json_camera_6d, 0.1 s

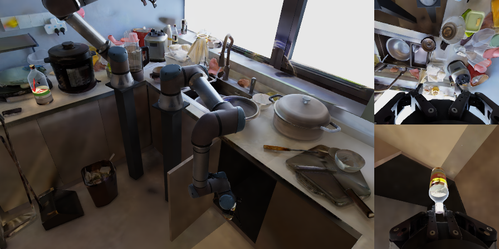R 280 455 1572, 26 18 95, -93 -24 30, 24. L -247 -806 1701, 30 47 83, -78 -38 50, 88. Camera 897, 2 -80 -60
{"right": {"position": [0.280, 0.455, 1.572], "rotation": [-0.278, 0.955, -0.105, -0.925, -0.237, 0.297], "gripper": 0.024}, "left": {"position": [-0.247, -0.806, 1.701], "rotation": [-0.552, 0.793, -0.255, -0.779, -0.382, 0.497], "gripper": 0.088}}

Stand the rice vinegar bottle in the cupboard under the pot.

{"right": {"position": [0.332, 0.436, 1.671], "rotation": [-0.279, 0.955, -0.102, -0.925, -0.238, 0.296], "gripper": 0.013}, "left": {"position": [-0.247, -0.806, 1.701], "rotation": [-0.552, 0.794, -0.255, -0.779, -0.382, 0.497], "gripper": 0.088}}
